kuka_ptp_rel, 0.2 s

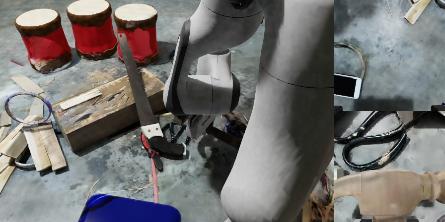R joints 14 7 -31 -165 19 170 -11, 319 -430 78, -1 0 -100, 36 -93 0, 27. L joints 0 -37 -1 -160 0 119 46, 321 303 299, -5 1 -100, -2 -100 -1, 78. Camera -124 -8 729, 61 -38 -69, -54 -84 -2

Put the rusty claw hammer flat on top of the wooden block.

R: PTP_REL {A1 0.27, A2 -0.11, A3 -0.23, A4 0.06, A5 0.03, A6 -0.09, A7 0.00}
R: GRIP(0.0)
